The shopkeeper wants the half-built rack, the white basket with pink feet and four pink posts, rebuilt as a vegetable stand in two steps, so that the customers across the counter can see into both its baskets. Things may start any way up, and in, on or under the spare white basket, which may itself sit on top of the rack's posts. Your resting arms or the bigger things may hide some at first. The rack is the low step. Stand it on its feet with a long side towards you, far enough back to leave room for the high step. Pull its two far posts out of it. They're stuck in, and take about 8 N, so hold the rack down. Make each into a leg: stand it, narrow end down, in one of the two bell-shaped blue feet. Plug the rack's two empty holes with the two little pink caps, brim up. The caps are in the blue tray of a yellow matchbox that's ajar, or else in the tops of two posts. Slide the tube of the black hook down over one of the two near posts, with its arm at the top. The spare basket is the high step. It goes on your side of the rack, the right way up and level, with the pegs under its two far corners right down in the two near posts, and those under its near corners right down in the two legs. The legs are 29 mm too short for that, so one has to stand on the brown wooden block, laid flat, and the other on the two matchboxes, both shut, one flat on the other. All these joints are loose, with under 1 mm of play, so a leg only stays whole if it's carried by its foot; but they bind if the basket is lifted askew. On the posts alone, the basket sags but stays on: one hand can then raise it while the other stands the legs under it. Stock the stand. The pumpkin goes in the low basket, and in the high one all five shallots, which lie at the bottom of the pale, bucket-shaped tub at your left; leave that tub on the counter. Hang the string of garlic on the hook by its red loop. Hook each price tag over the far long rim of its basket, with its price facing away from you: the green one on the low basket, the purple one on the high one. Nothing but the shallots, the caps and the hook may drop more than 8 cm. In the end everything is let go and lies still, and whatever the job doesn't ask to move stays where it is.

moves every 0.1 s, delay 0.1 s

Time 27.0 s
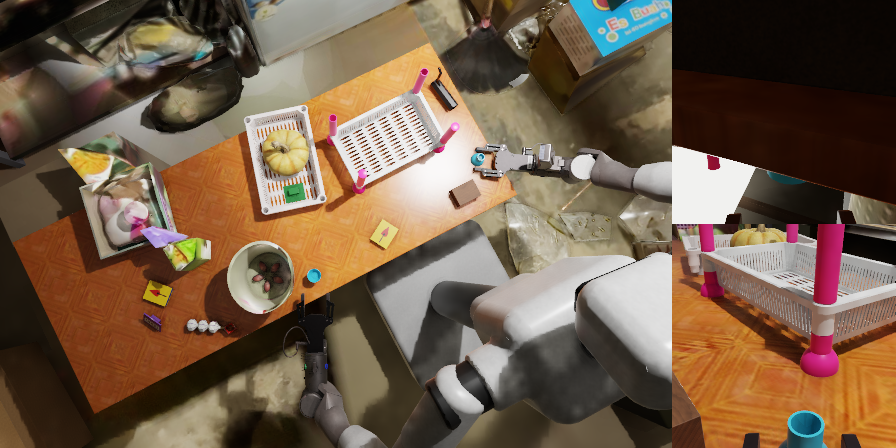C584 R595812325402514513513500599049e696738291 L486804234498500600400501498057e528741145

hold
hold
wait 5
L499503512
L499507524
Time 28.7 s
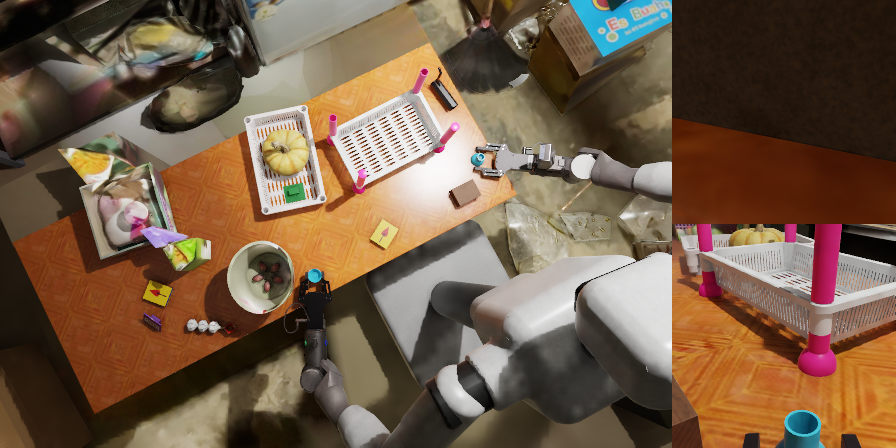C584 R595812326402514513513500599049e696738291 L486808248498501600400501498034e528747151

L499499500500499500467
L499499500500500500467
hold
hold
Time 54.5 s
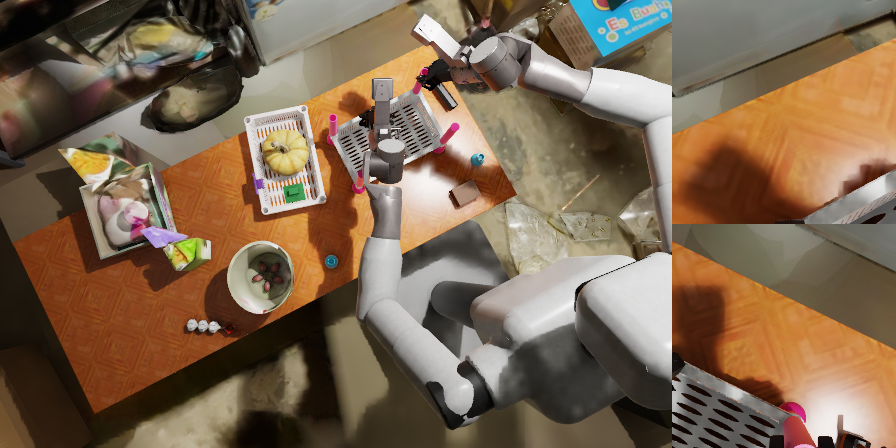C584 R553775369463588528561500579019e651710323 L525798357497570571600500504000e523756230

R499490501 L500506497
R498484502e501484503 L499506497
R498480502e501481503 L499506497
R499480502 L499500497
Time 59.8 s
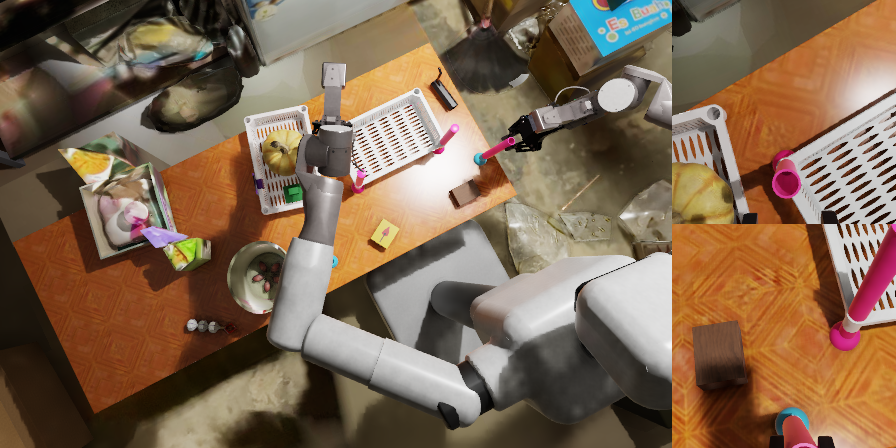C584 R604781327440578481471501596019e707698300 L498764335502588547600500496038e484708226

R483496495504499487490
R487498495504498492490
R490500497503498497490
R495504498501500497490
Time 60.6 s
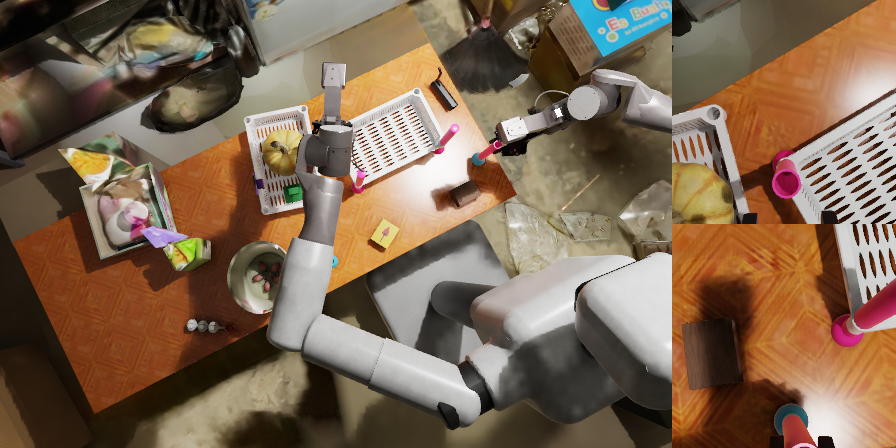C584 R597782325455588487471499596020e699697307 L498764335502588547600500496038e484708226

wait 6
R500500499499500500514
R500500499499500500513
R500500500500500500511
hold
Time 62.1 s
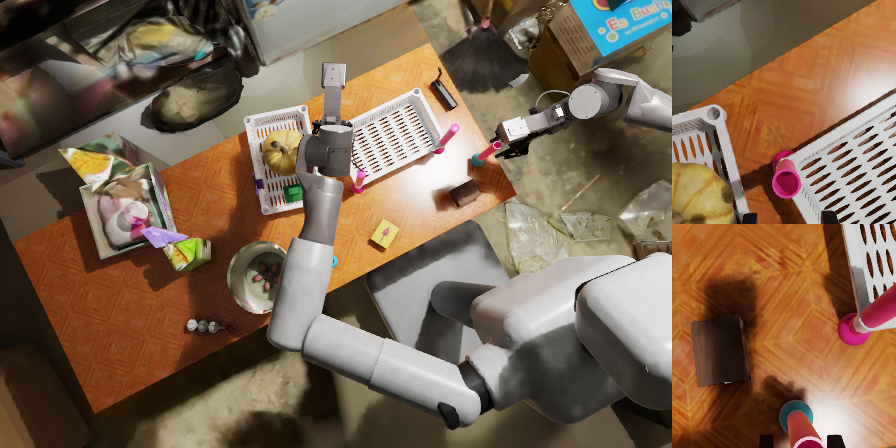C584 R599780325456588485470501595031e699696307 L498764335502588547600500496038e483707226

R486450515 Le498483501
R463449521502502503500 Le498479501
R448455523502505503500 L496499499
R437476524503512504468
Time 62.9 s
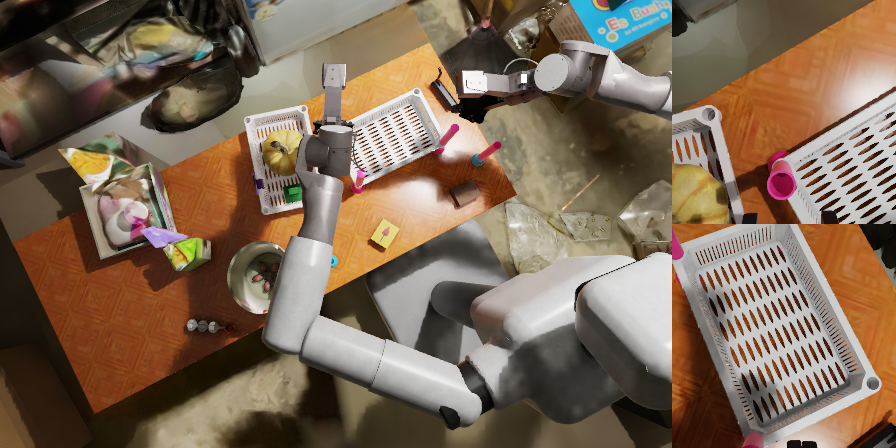C584 R564762343444583506503494600000e678700319 L499764335503588548600499496038e483700226

R444544514499524508500
R443544513499524508500 L499511506499496500500
R443545514499525508500 L499521512499492500500e507502515
R444544513499524508500e439551480 L501525511499494500500e507502515
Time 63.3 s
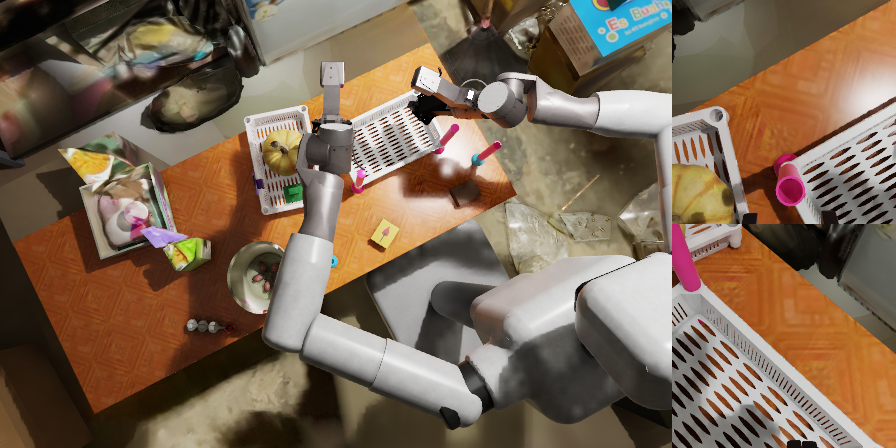C584 R541778352441576529540495592000e659718319 L498766337501588548600499500038e483699227

R447546512499523508500e436546472 L499520509500497501500
R467542505499515505500 L498516508
R487536498499505501500 L499516506
R499521502 L499510503499500500462
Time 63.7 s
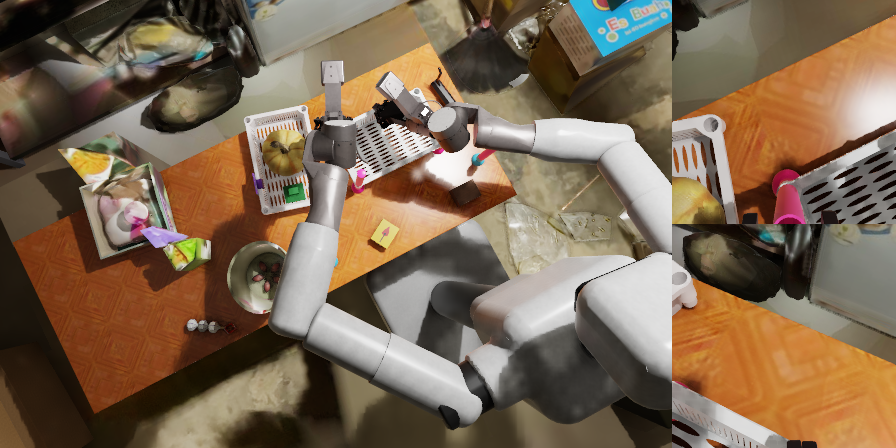C584 R524794356444570544562500579000e639733312 L498773341498588548600500504038e486700232

R501512501 L500504500499500500462
R500504501 L499501500500499500476
R500502500 L500501500500500500482
R500502499 L500501500500500500482e501496501
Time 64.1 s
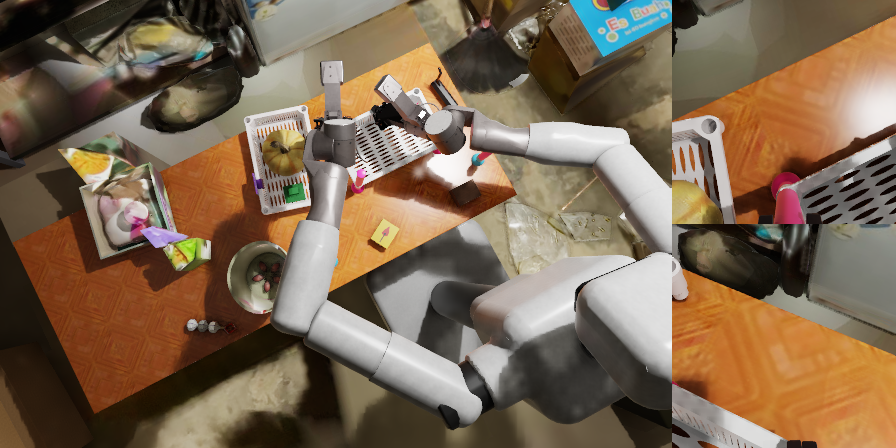C584 R524798356444570545563500578000e637734311 L498775341498588547600500504019e486701233

R500502499 L500501499499500500482e501496501
R500502499
R501502499
R501502500
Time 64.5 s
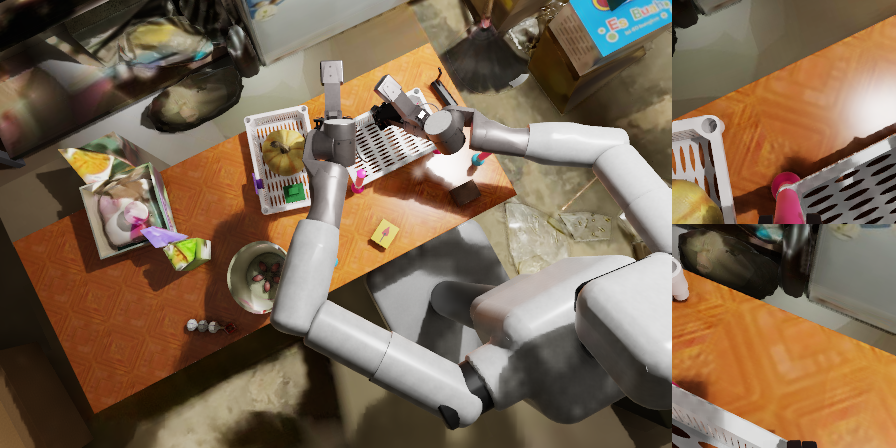C584 R524798356444570545563500578000e637734311 L498775341498588547600500504019e486700233

R501502500
R501502500
R501502500
R501502500
R501502499
R501502499
R501504499 L500498500
R501506499 L500496500
R502506499 L500493500
R503505499 L500490501
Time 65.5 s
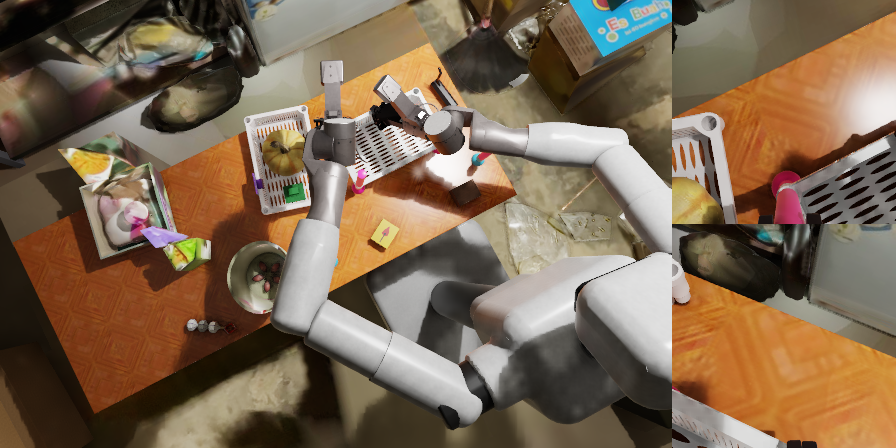C584 R523798356444570545562500578000e637735310 L498775341498589546600500504019e486699233

R504505499 L500484503
R504505500 L499478504
R504499500 L499475505
R504493500 L499478503
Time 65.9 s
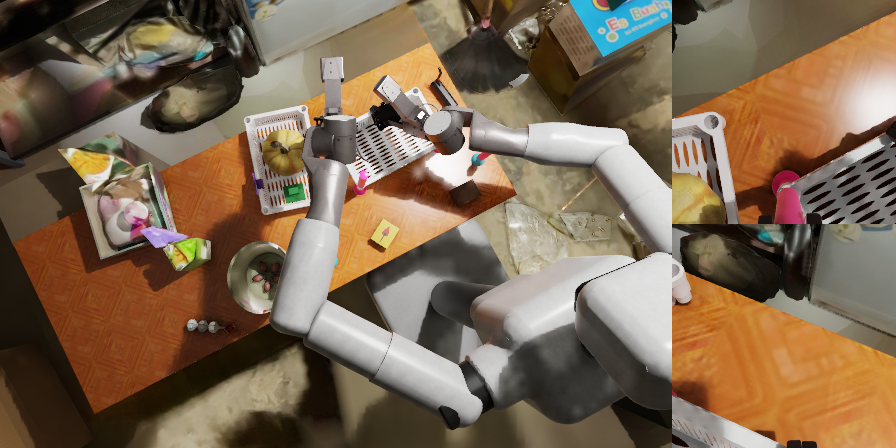C584 R523798356444570545562500578000e637735310 L498770341499589546600500504019e486697233

R503494501 L499486502e499488499
R500494503 L499492502e499491499
R499495503 L498497501
R499495503 L499498501
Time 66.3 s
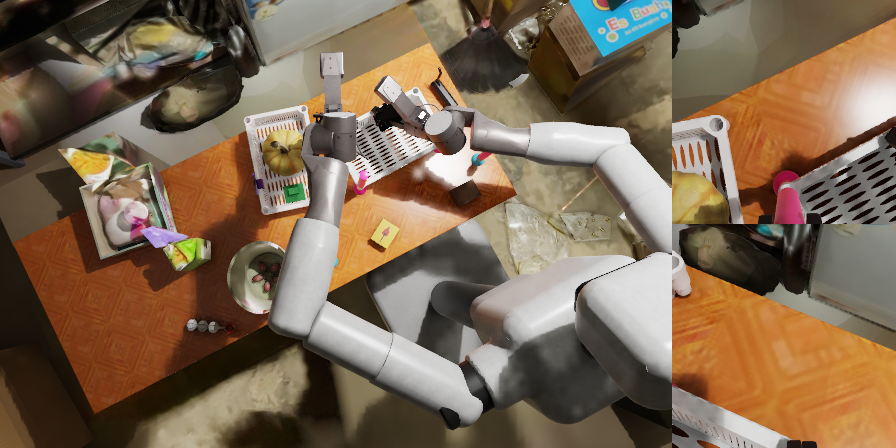C584 R524798356445571544562500578000e637734311 L498766341498589546600500504019e486694233

R499495503 L499498501
R499495503 L500498501
R499495503 L499497502
R500496502 L499497502
R500498501 L499498502
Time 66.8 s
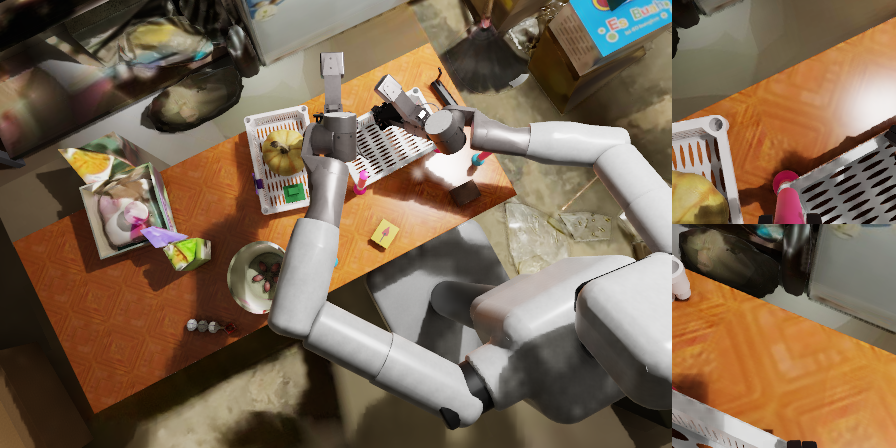C584 R524797356445571544562500578000e637734311 L498766341499589546600500504019e486694232

L499498501
L499498501
L499498502
L499498502
R502488498 L498493480501505501490
R505477496 L498489458501510501490
R515463492500495499530 L495492440501514500490
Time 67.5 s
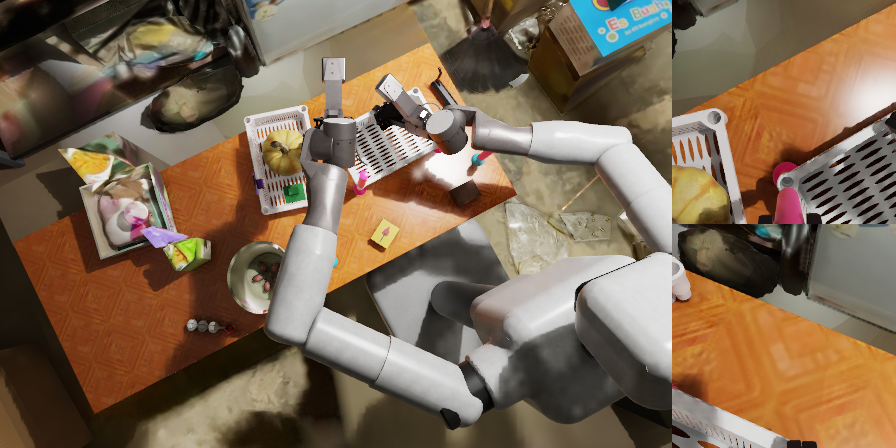C584 R525794355445571544563500578000e640733312 L498765335500589546600500499019e484694227

R525456488499490497530 L497496433501516499490
R541452487499482494522 L496499428500515499490
R551453483499475491505e555464516 L497498429501516500490
R559455485499473490500e555455513 L497499429501516500490
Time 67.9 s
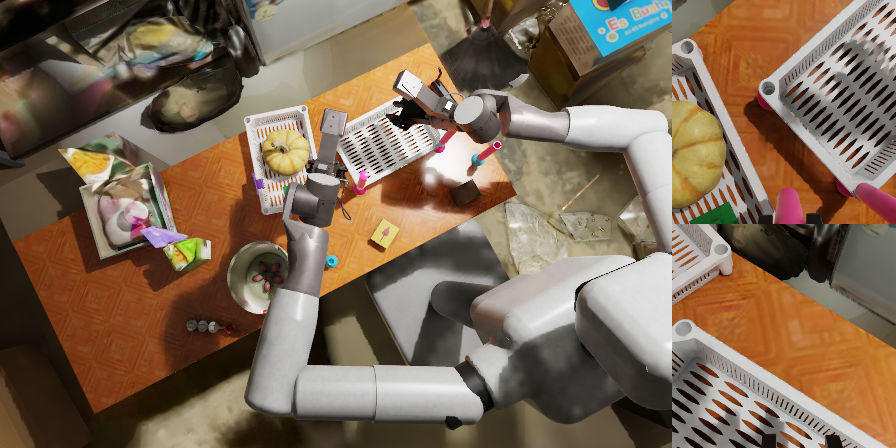C584 R537778348443576530544499590029e654724317 L496764308512589545597500475019e478693200

R558455484499473490500 L497501430501516500490
R562461485500473489500 L497505432501516499490
R563465484499472489500 L498510432501515499490
R555479487499478491500 L497516433501515500490
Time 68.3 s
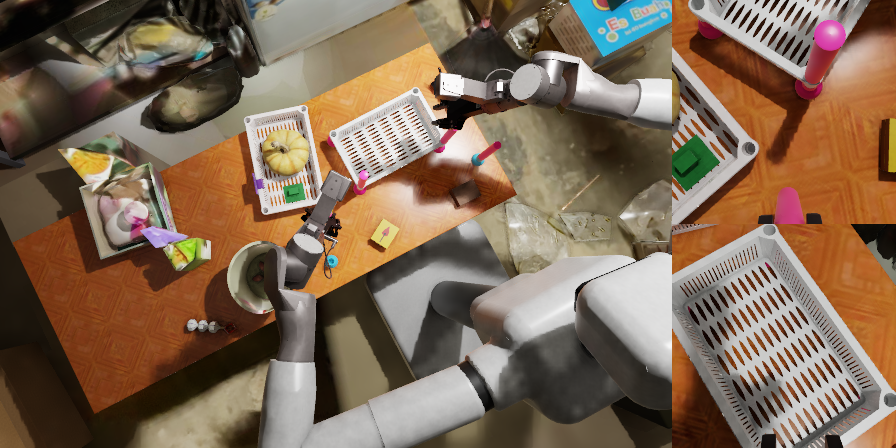C584 R560763339448585503504499600029e673706320 L495767279522589541587500451019e482695172

R546488490500483493500e526468492 L498520434500516499490
R525496496500492496500 L499519448500512499490e524497464
R507498501 L498515461500508499490e518490476
L498508479500504500490
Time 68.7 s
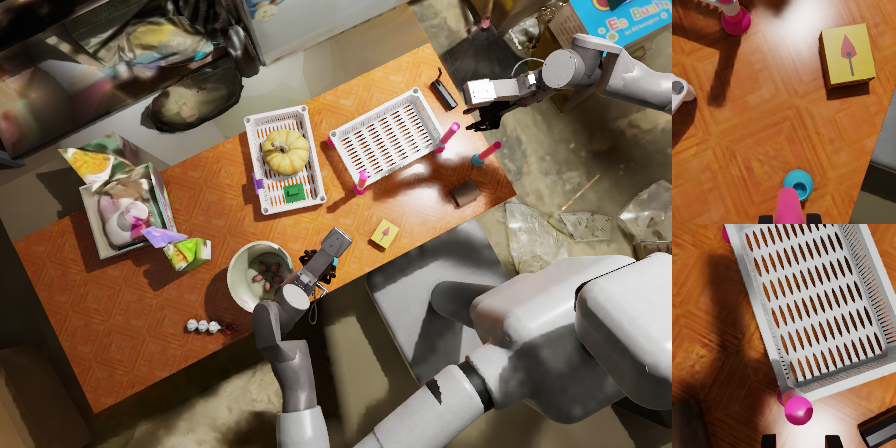C584 R575759335455589493484500599029e682695318 L495774255531588536575500434019e492698154

L497502494
L498499501
L498498502
L498498502
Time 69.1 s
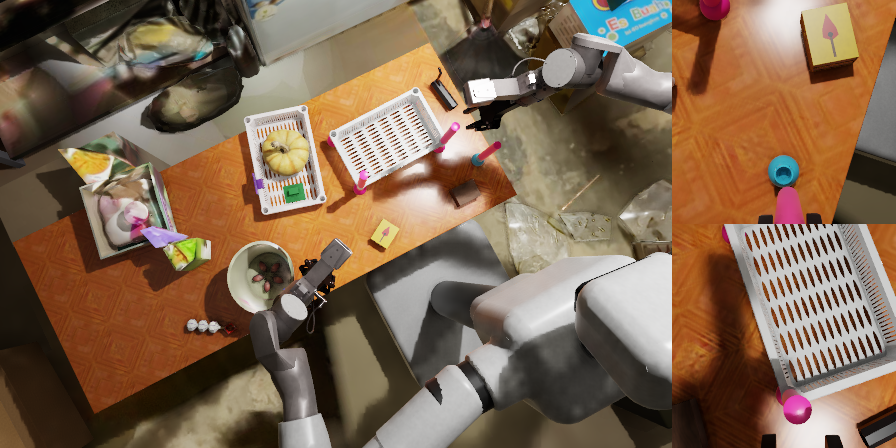C584 R575759335455589493484500599029e682694318 L495776251532588535574499433019e494697151

L498498502
L498498502
L499498502
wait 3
L498505498511500491490
L496511496522500481490
L490519489512497487490
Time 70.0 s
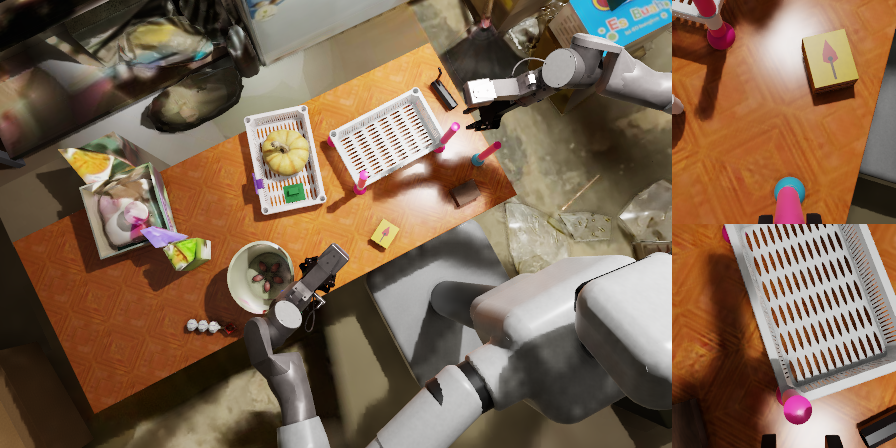C584 R575759335455589493484500599029e682694318 L495775253541579546573502431019e495697150

L493519491501498497490
L499508497
L499504497
L498503496
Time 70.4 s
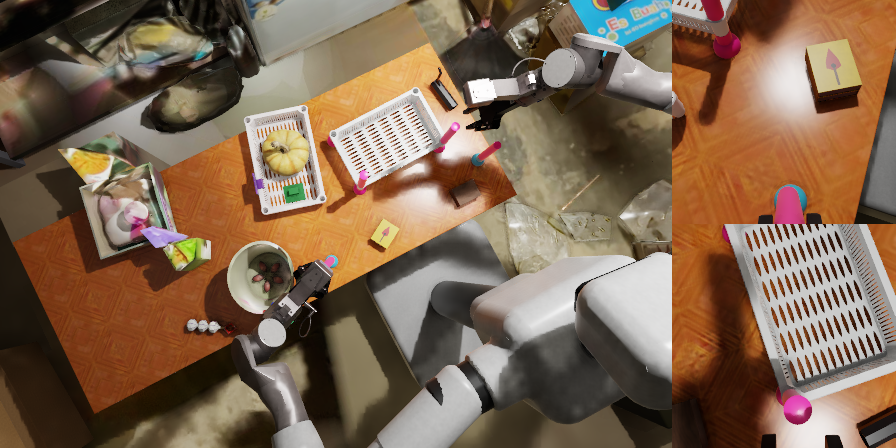C584 R575759335455589493484500599029e682694318 L493780251545573551574501433019e496696150

L497503495
L502503500494499504490
L507502505490499508490
L512497512491501509490
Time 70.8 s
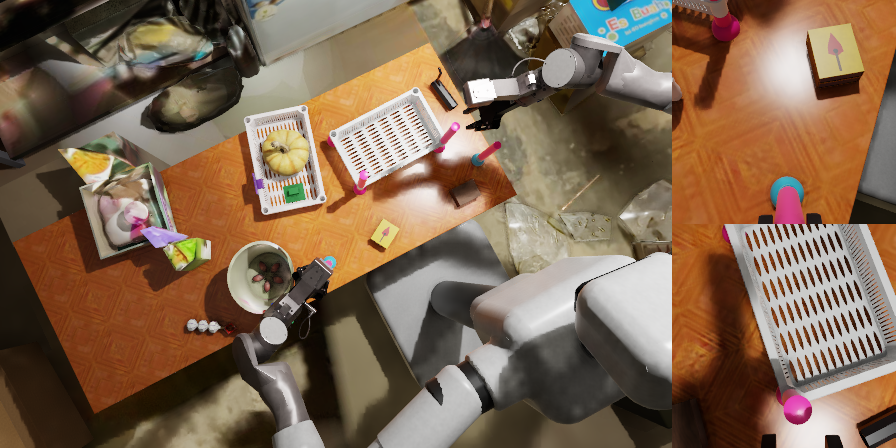C584 R575759335455589493484500599029e682694318 L492781250542578547575500434019e495696150

L512497513491502509490e489496513
L509499510494502507490e490496512
L507502505496502504490
L504505502497500502490
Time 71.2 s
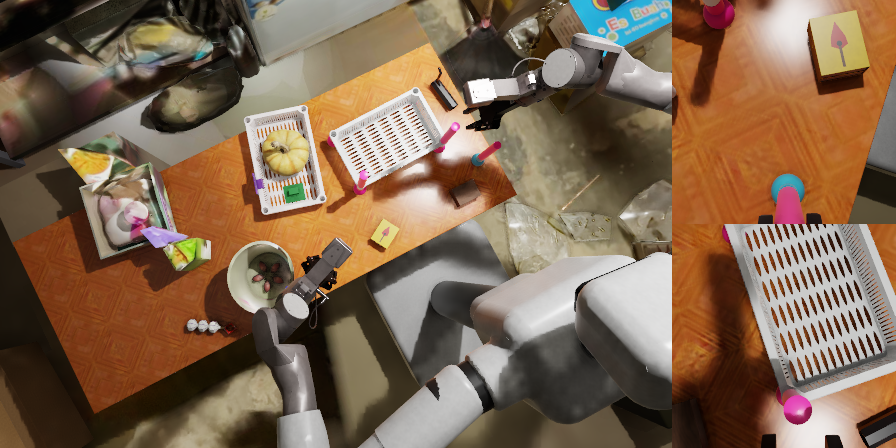C584 R575759335455589493484500599029e682694318 L496781254533587537575500433019e492695153

L504504504498500502490
L503503502
L502501500
hold
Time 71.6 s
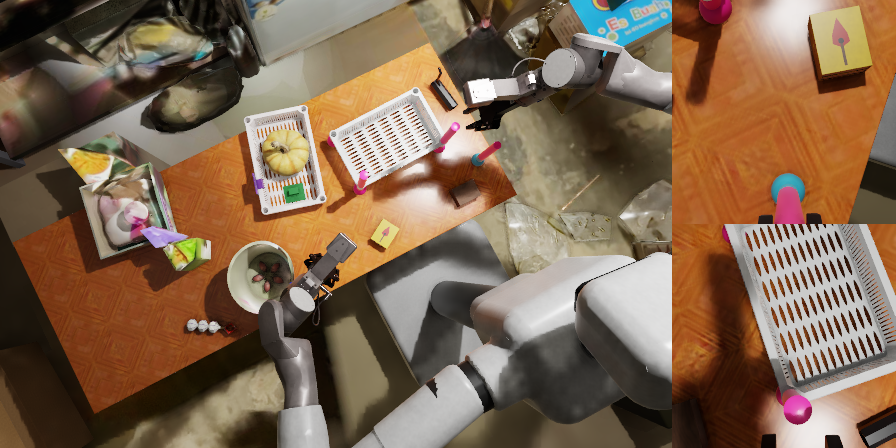C584 R575759335455589493484500599029e682694318 L497782255531588535575500434019e491696155

hold
L500501500500501500514
L500501500500501500513
L500501499499500500511
hold
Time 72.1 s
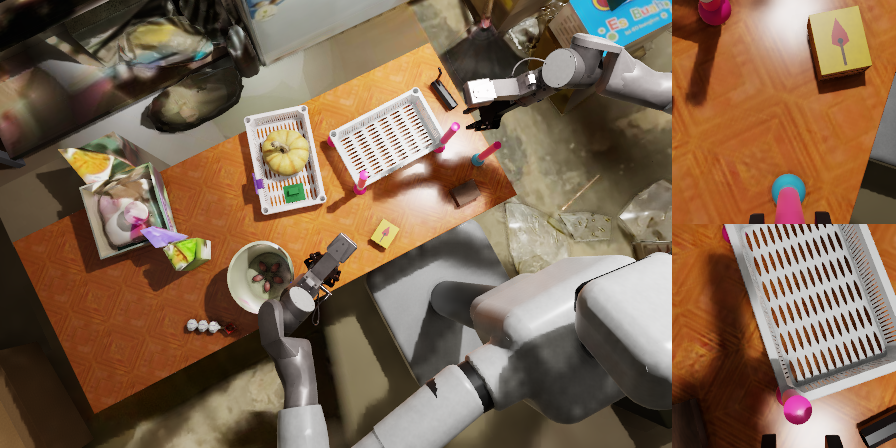C584 R575759335455589493484500599029e682694318 L497782255531588535574500433031e491696155

hold
hold
hold
L497490497
L494481493
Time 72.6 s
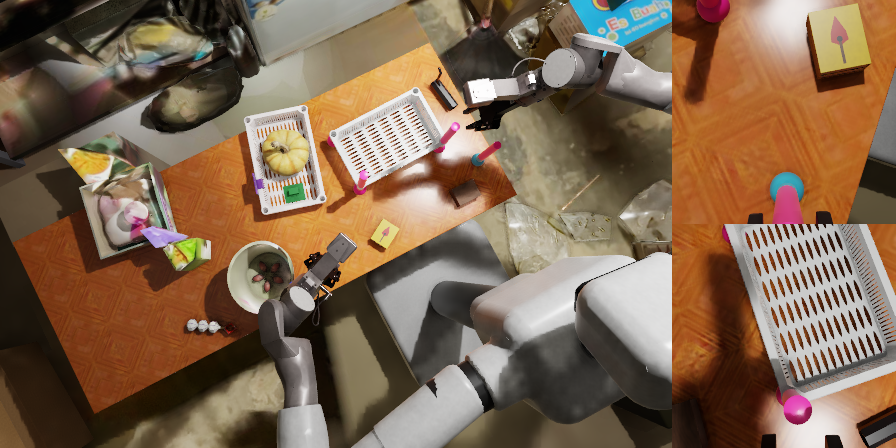C584 R575759335455589493484500599029e682694318 L497782254531589534574499433031e491696155

L500469506
L510463519
L526470539504497500500
L536482551505494500500
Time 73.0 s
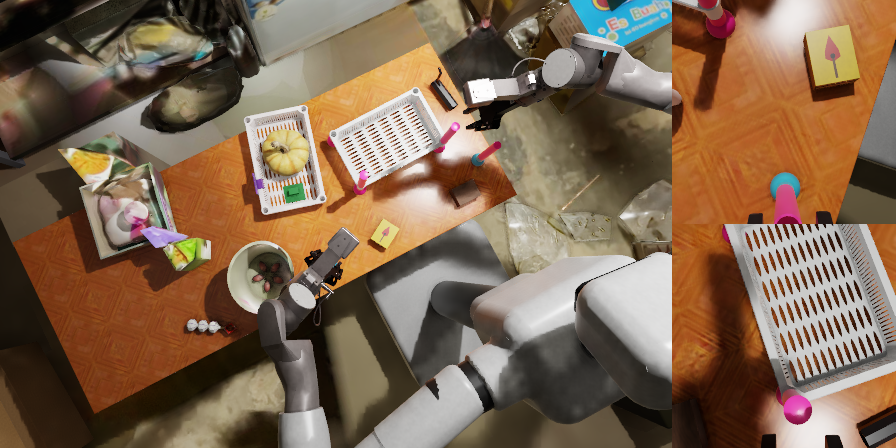C584 R575759335455589493484500599029e682694318 L499771258531588535576499435031e491696156

L542497553505491499469
L543507553505488499469
Re500493500 L542519548505485498482
Re500493500 L543526546506483497500
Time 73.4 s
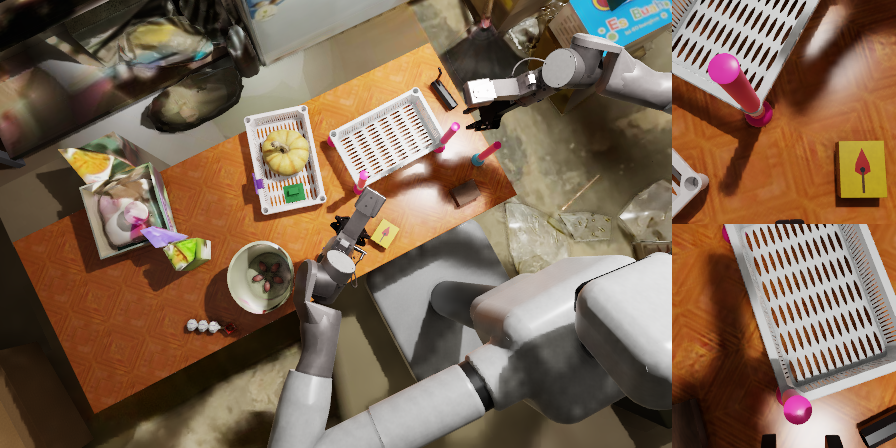C584 R575759335455589492484501599029e681694318 L514769281524584548587504450000e483698172

R495508501 L543531546506481496500e488531560
R490516499 L545534548507480496500e495545568
R489522496 L547535549507479495500e505554572
R488523496 L546534547506480495500
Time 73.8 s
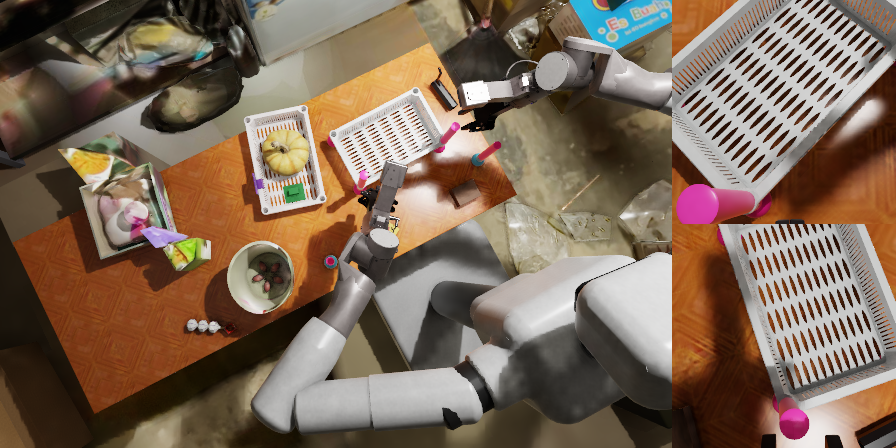C584 R572762336455589493484499599029e679694319 L528779302511577563597505478000e479709195

R493517497 L542533544506481496500
R498511497 L538535542506482496500
R501507500 L525533523503490497500
R501507499 L510530506e515524506
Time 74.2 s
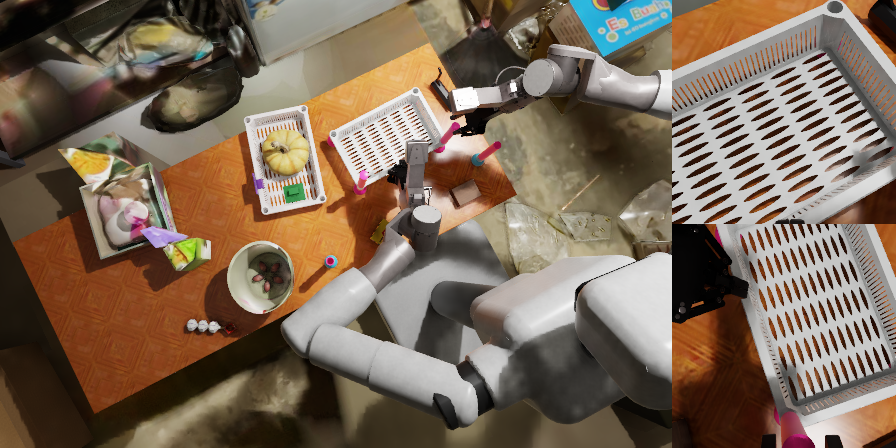C584 R570767335455589493484500599029e676696320 L543792320497570571600500504000e488728219

R501505500 L499521499e507513496
R501503500 L499513499
R500502500500499500490 L499504501
R500502499500499500490 L499502500
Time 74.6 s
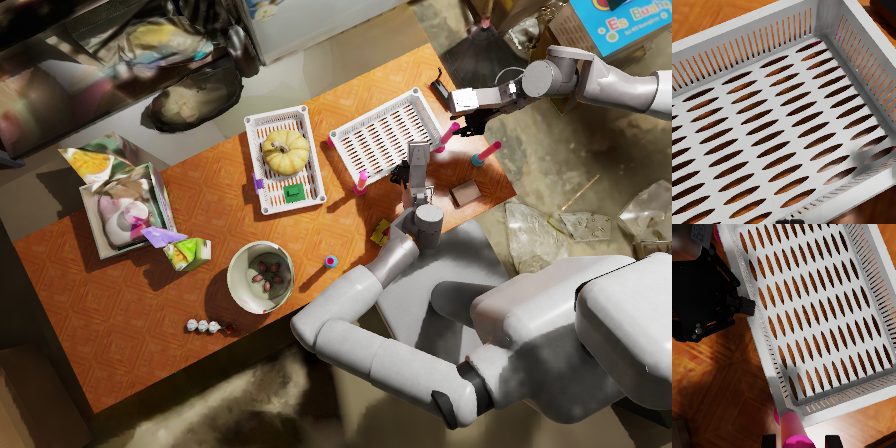C584 R570769335455589493484500599027e676697320 L545798320496570571600500506000e492733220

R501501499500500500493 L499502499
L499502499
L499502499
L499502499
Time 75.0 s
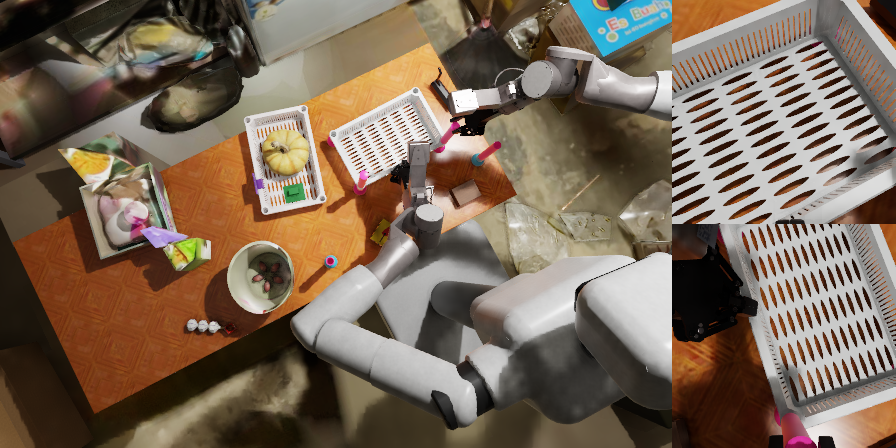C584 R570769335455589493483500599020e676697320 L545798321496570571600500506000e492734220

L499502499
L499502499
R500498500 L499502499
R500495500 L499502499
R500490500 L499502499
R499485501 L499502499
R499484501 L499502499
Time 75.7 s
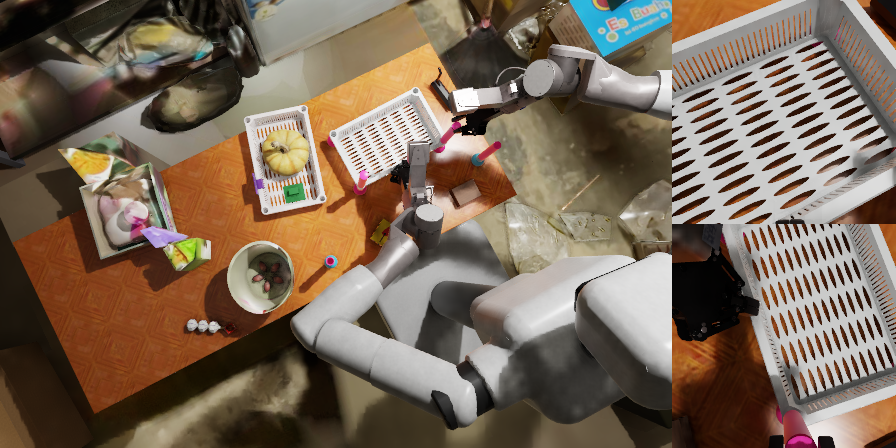C584 R570767334455589492484500599020e677696320 L545798321496570571600500506000e492734220

R499484501 L499502499
R499489500 L499502499
R499495501 L499502499
L499502499
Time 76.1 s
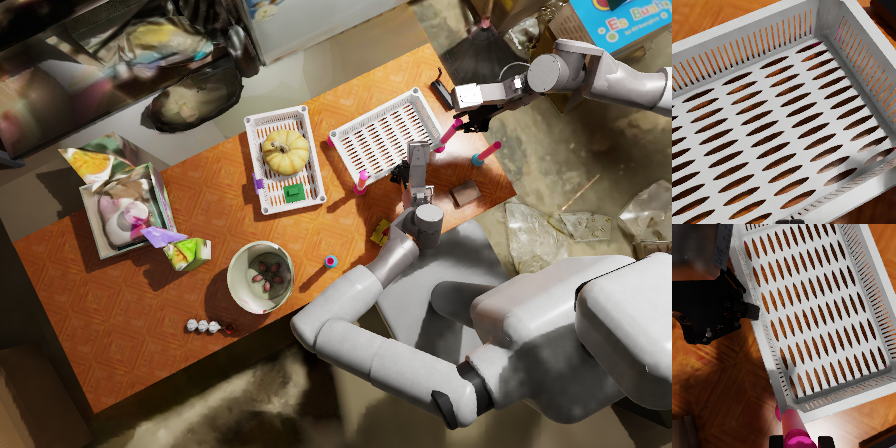C584 R570762335455589492484500599020e677694320 L545798321496570571600500506000e492734220

L499502499
L499502499
L499502499
L499502499
L499502499
L499502499
L499502499
L499502499
L499502499
L499502499
R492494518500505500480 L499492496
R484488537500511500480 L499482494
R479501547501515500481 L500465494500501501530
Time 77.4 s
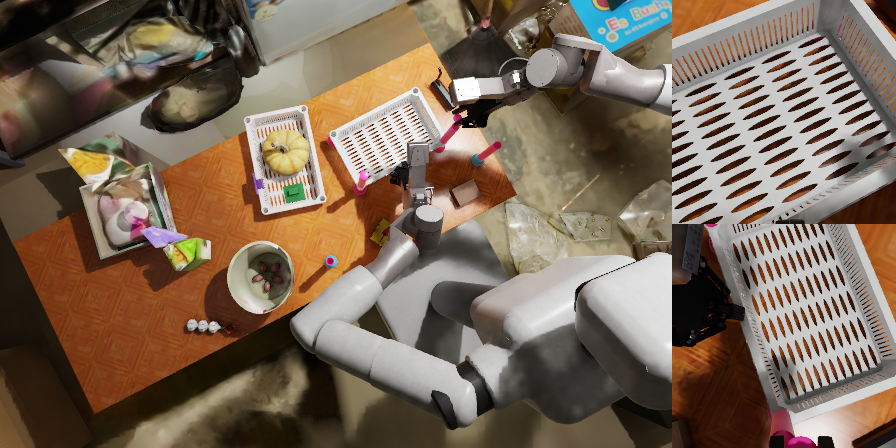C584 R568761340455589495489500599019e674695321 L544798319496571570600500506000e491732220

R479519548500517500481 L499452496501503501530
R484541537499516500481 L487443505498512502522
R487551529499515500490 L474439513494520504505e480462489
R489558521498513499490 L462433521494522506500e482458492
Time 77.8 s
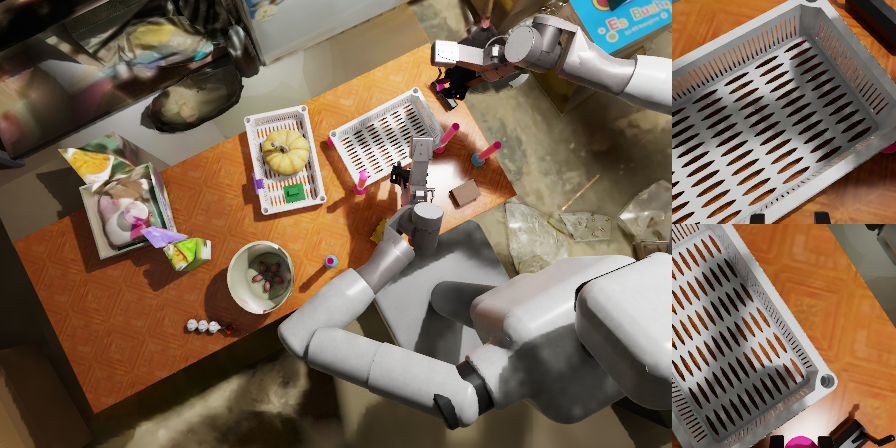C584 R561769359454589507512498599019e664700323 L542782316504577564600501492029e486724218

R490559520498513500490 L461435520493522505500
R492548514498510500490 L464449513495519505500
R495537508498508499490 L470464505496515505500
R496518503499504500490 L476475497494514504500
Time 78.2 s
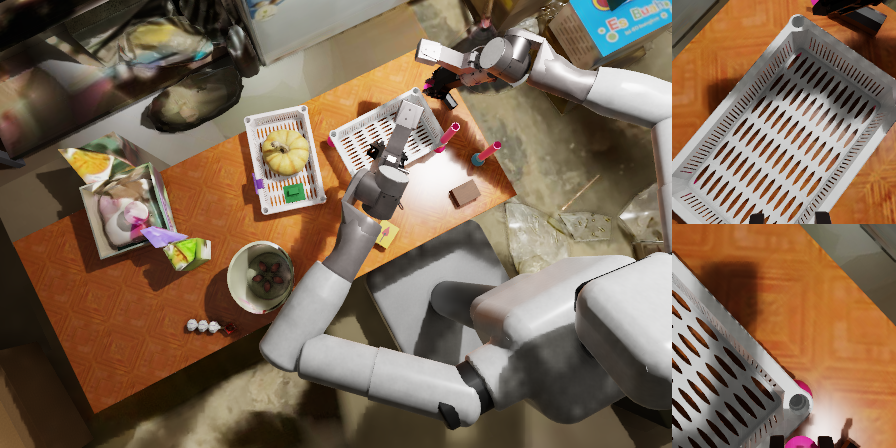C584 R557789367456589514528499596019e656711322 L530762321518584551592504461030e481708216

R498507499 L477476497494515504500e497453500
L471486478492521506500e497445489
L464496459489527508500
R499501498 L469505456489522507500
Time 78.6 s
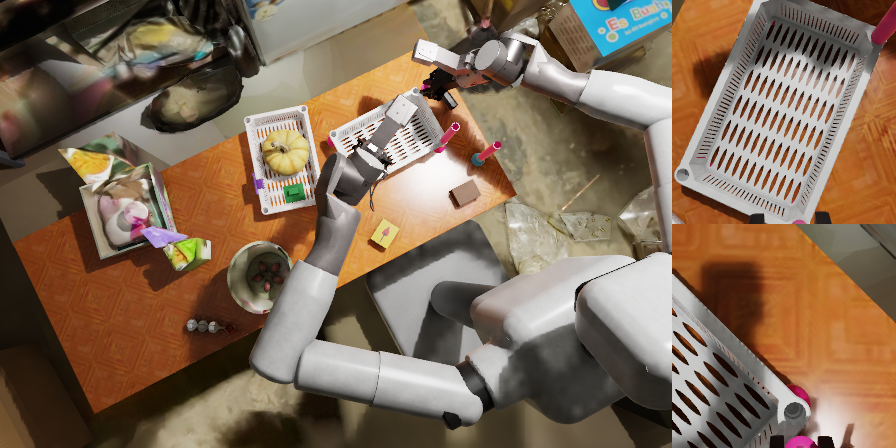C584 R557792368457589514530500595019e654713322 L522756315526590536577503437030e479693215

R499501498 L475508462492517505500e499483483
L488504481497508502500
L496500495
hold
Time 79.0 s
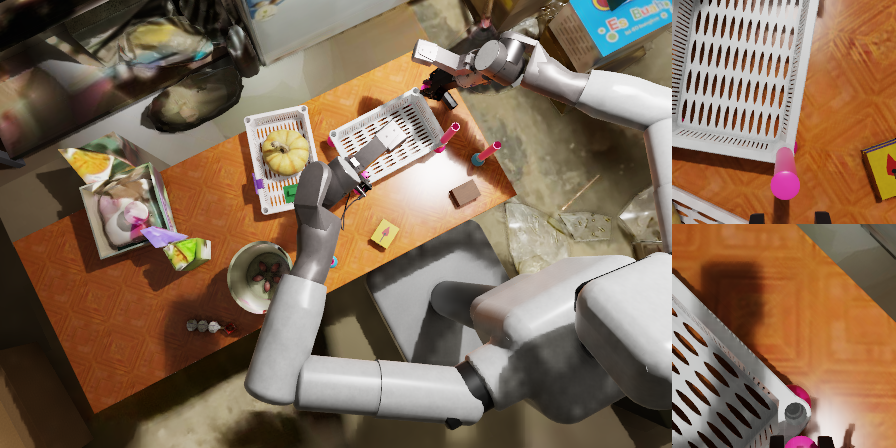C584 R557792368457589514530500595019e654713322 L514759303527594522564500423030e479686209

hold
hold
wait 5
R491506503504500511490
R482513506508500523490
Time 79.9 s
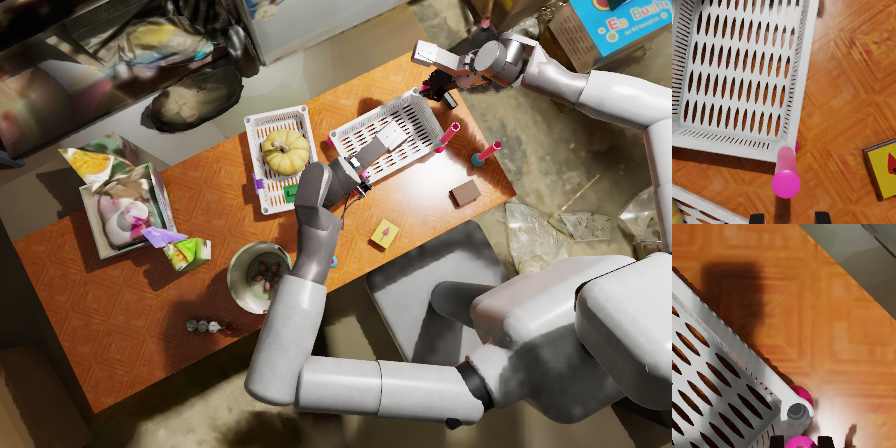C584 R554792368453587515530500595019e654714322 L514759303527594522564500423030e479686209

R496520502503501514490
R506519498
R502505501
R503502500
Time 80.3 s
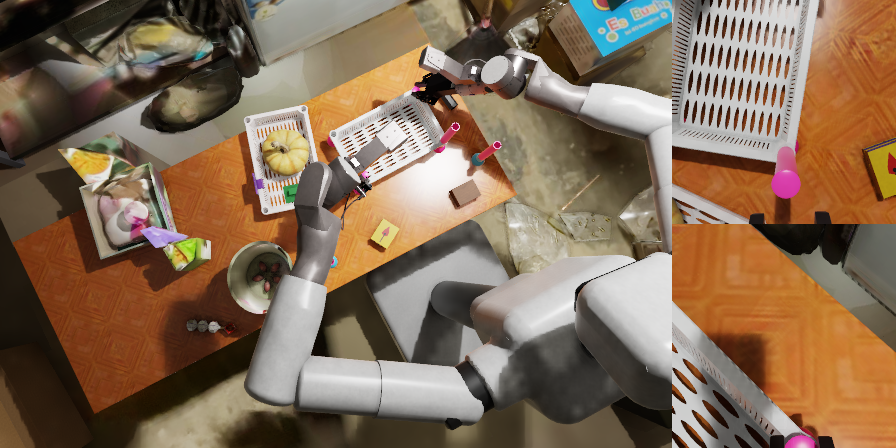C584 R552797369440577519531500595019e659720320 L514759303527594522563500423030e479686209

R502501501499500495490
R502502501498500491490
R500501502497500490490
R500501502497500490490
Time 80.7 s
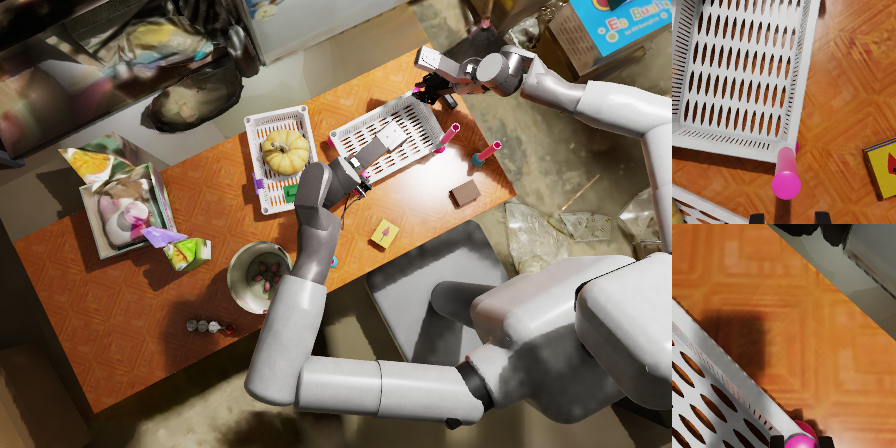C584 R552798368446582517531500595019e655718320 L514759303527594522563500423030e479686209

R500501502498500491490
R500501501498500492490
R501501501499500495514
R501501501500500498509
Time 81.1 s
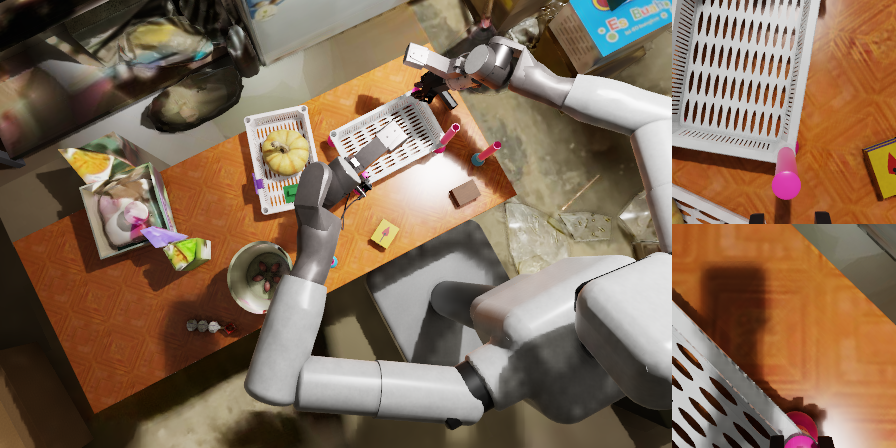C584 R552798368456588514531500595020e648716321 L514759303527594522563500423030e479686209

R502501502500500499507
R502501502
R501500502
R501499502
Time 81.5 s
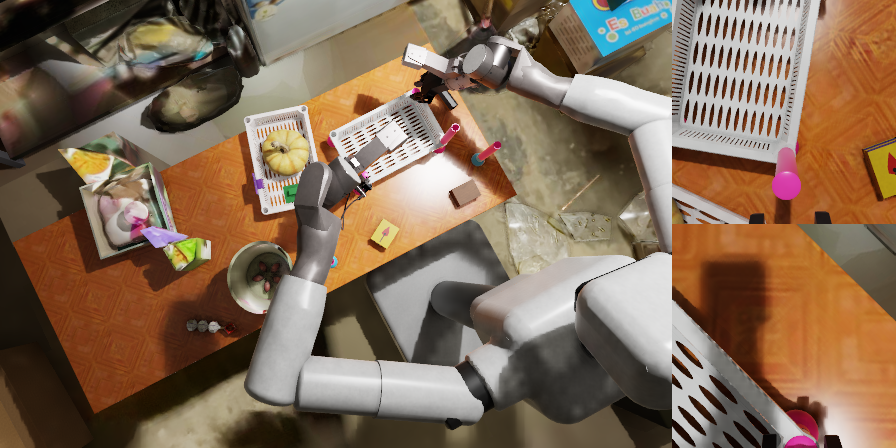C584 R552798368456589514531500595028e648715321 L514759303527594522563500423030e479686209

R501499502
R501499502
R501499502
R502499502
R502499502
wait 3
R505491500
R509482498
R499471489502502503500
R487467479503504505500
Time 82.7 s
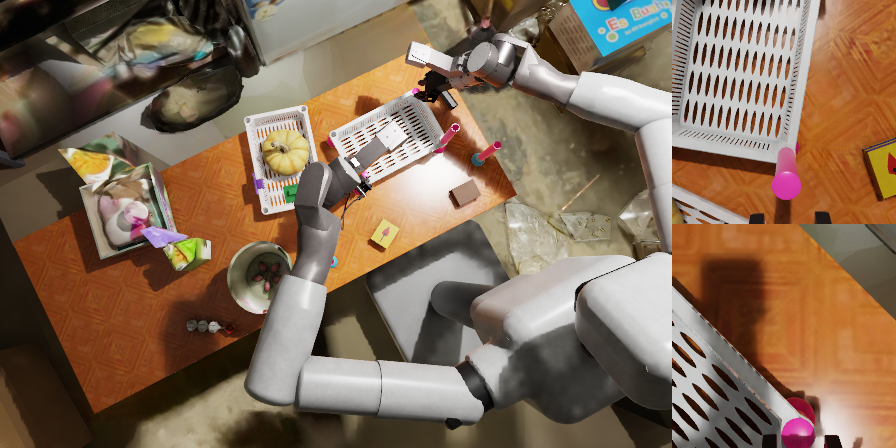C584 R554794368457589515531499595028e650715321 L514759303527594522563500423030e479686209

R469474462502506507500
R459483455503509508500
R461494441503509510472 L503509503
R468500433503509511472 L505517505
